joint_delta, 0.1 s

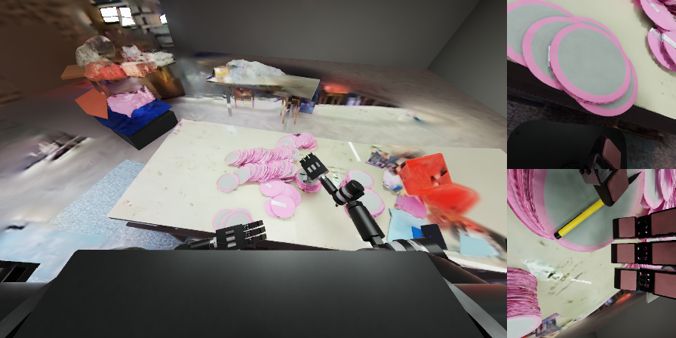R joints 128 -75 -106 -49 -49 -19 30, 751 -397 149, 42 52 -75, 88 -44 18, 33, tips -21 93 159, -35 125 154, -39 145 129, -36 165 104. L joints 88 95 95 51 -95 -69 -34, 304 58 64, -47 -61 -64, -85 52 14, 117, tips -32 -93 163, 55 -218 212, 50 -243 185, 46 -260 152. Torso joints 17. Base. Camera 108 -2 932, 65 0 -76, 0 -100 0

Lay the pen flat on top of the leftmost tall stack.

R498518458450483545559499t501500500i500500500m500500500r500501501 L500500500500500500500499t500500500m500500500r501500500 B500500500
